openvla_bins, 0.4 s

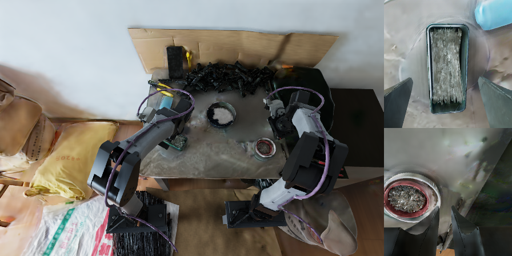R 373 37 874, -2 21 98, 93 -36 10, 15. L -107 25 855, -43 5 90, 46 -85 26, 87. Camera 857, 0 -45 -89

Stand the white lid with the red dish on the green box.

128 128 128 128 128 128 44 128 128 128 127 128 128 255
